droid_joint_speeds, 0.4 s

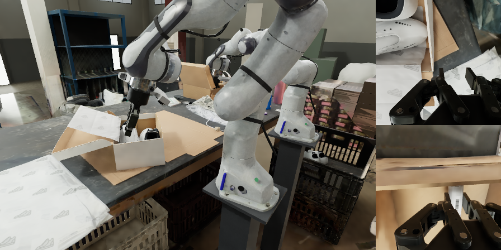R joints -10 52 -18 -78 31 126 -35, 690 -568 43, 9 15 -98, 11 98 16, 25. L joints 0 -29 31 -164 48 148 -64, 353 501 198, 20 28 -94, -80 59 0, 42. Camera -290 937 540, 58 -71 -39, -77 -64 1

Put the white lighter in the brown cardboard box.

[-0.02, 0.04, 0.03, -0.01, 0.02, 0.07, -0.03, 1.00, 0.00, 0.00, 0.00, 0.00, 0.00, 0.00, 0.00, 0.53]
